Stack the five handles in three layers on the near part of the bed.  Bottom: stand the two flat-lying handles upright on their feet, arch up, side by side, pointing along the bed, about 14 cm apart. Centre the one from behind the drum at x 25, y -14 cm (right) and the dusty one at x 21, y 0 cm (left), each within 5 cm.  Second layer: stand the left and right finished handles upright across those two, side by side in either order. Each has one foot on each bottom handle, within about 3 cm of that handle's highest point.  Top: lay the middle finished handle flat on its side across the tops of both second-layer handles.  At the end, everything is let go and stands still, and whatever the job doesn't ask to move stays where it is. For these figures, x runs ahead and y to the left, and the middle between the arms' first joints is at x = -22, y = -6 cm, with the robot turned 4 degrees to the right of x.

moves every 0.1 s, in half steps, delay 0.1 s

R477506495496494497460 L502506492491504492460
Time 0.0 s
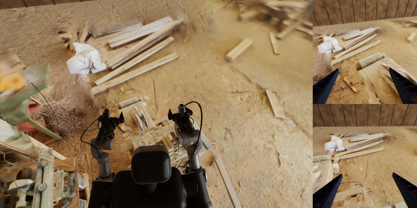C556 R535762418479527594598499522104e559783305 L425760410507525597600501492103e420785296

R453512490491488494460 L501514484483508484460
R435512488491484494464e522486521 L495510485481508484460e445480511
R431512487491484492483e524484521 L497510487481508484474e440476512
R433516486491486492494 L499510487482508488487
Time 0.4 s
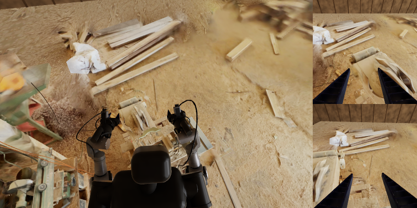C556 R525765416473533590595498530058e560782308 L426763408516535592599489487053e414782298

R433516488493488494500 L498508489484506486500
R431518487493488494500e499488522 L496506489485506485500
R428518485491488494500e502484527 L496508489483506484500
R455510490495492495500 L495504493489504492500
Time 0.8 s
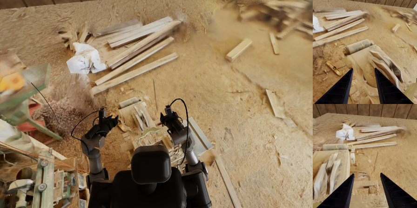C556 R511768413466539586592496538055e559780312 L426765405525544586596477484045e409779301

R455510492495490495500 L497504493489504492500
R441514490493488494500 L500508490484506486500
R428516485493486494500 L498508489483508484500
R455510490495492497500e501486523 L497504493490504490500e477486503
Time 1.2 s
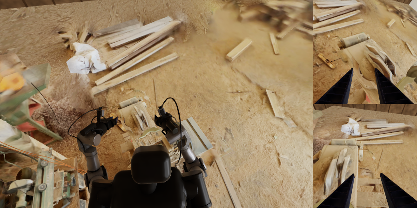C556 R500771411461544581589494546055e557778317 L426767403533550580593468482045e406776304

R455512490495492497500e504482528 L497504493490504490500e475486501
R441514490493490492500 L502512488484508488500
R426516484491486492500 L496512489482506486500
R455510492496492497500 L497504493490504490500
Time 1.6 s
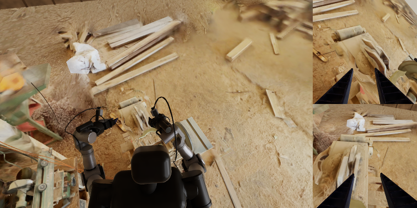C556 R489773408457549576585494552055e555775322 L426768400541554573589458481045e402773305

R457512491495492497500e495482522 L497504493490504490500e472484496
R441516488493490494500e491476533 L500506490486506487500e465478499
R429516487493486492500 L499516487482506486500
R455512490495492495500 L500512492488504491500
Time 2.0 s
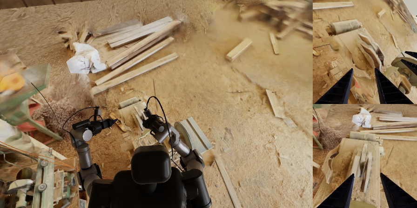C556 R477776406454554571581494558055e551772327 L426770398549556567584449482045e397770305

R455510490495492495500 L499504494488504489500
R441514488493490494500e480472528 L501506488484508486500e471474502
R428516485491486494500e476464534 L499508487481508484500e465470499
R462510494497492495500 L497512493488504491500
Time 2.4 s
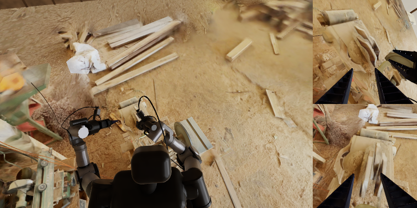C556 R467778404451558565577494563055e547768331 L427770396556558559579441483045e395767306

R458510493495490495500 L500512490486506489500
R441518488489486494500 L503510484479510483500
R451510490493488494500e484464527 L498508489482506486500e477474503
R464512495493488494500e496460530 L500508490483508484500e473470500
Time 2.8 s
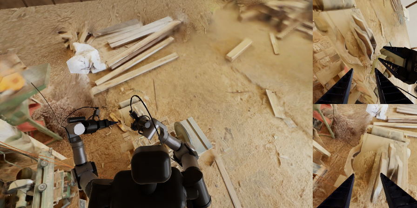C556 R456782401448564557571495571055e540763335 L427773394566558548571430487045e392763308

R462518496490484490500 L500520480475510481500
R458520493488480489500 L500520480472512478500
R465518493488480491500 L502516482472512476500
R476516497488484491500e485456523 L502514482472512476500e494460527
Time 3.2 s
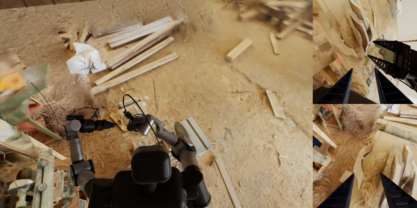C556 R448785399445571544561497579055e537755340 L427776390577554533559419495045e389757311

R480514498489484492500e487452524 L502514480472512478500e494454529
R489514504495488493500 L495516485480506488500
R491514502496494497500 L499514487488504491500
R492512498 L501508488495502495500
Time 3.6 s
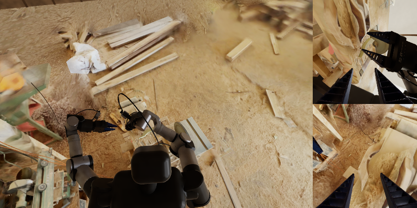C556 R444788399445576535553499585055e534749343 L428778386586548520548413504045e389751316

R492510498e501486506 L502508490
R494512499e505484507 L502508490e482498480
R500512502 L502508492e478494479
R500512500 L497516487
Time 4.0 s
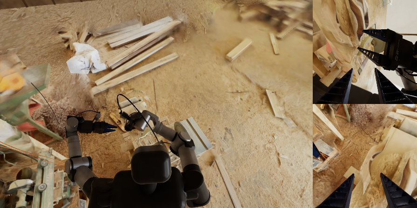C556 R442790398444576533552500586055e534747344 L428779385587545518545411505045e388750315

R498512500 L501514488
R500510500 L499506494
R500504500e501492504
Re503490505
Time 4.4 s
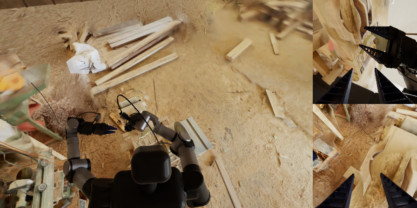C556 R442792398445576533552500586055e534747344 L428781383587547518547412505045e386751313

hold
hold
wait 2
R496516501
R490532500
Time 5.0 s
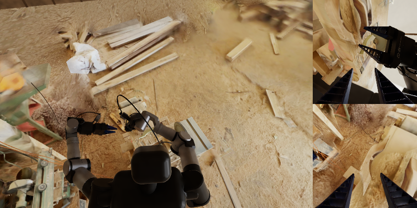C556 R442792399445576534552500586055e534747344 L428781383587547518546412505045e386751313

R488548499498498498500
R487554501
R491546502 Le487488493
R495536503e498496502 Le485486493
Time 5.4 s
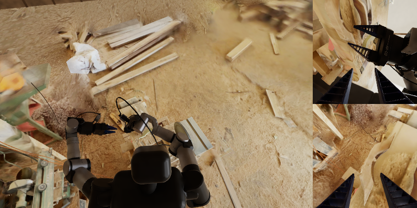C556 R439800399445576533551500586055e531749343 L428781383587547518546412505045e386751313

R495524503e501490504 L499508496
R499518506 L502502498
R498510502500498500460
R498504498500498500460
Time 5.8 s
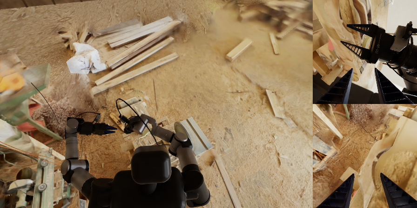C556 R439805400445577533551500586048e530748343 L428781383587546518546411505045e384749312

R500502498500500500460
R500502500500500500468
R500502500500500500468
R500502498500500500468
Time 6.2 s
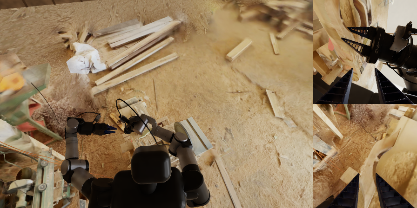C556 R438806400445577533551500586033e530748343 L428781382587546518546412505045e384749312

R500484498
R500466498
R509446486498506508490
R519440469497510514490 Le491488496
